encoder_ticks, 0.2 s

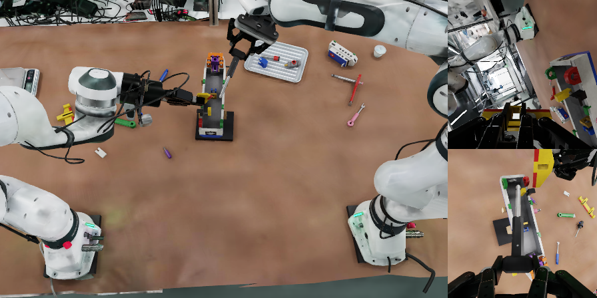R joints -21 17 66 -99 6 117 -122, 455 -61 388, -12 38 -92, 31 89 32, 48. L joints -25 -20 -16 -150 -105 124 -119, 294 64 367, -6 -96 -28, 38 24 -89, 20. Camera -271 20 1221, 43 -2 -90, -4 -100 0
1806,2237,2799,923,2116,3376,660,48,1764,1823,1870,340,857,3457,691,20

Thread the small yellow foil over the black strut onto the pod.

1862,2272,2784,989,2080,3356,700,9,1764,1823,1870,340,857,3457,691,0
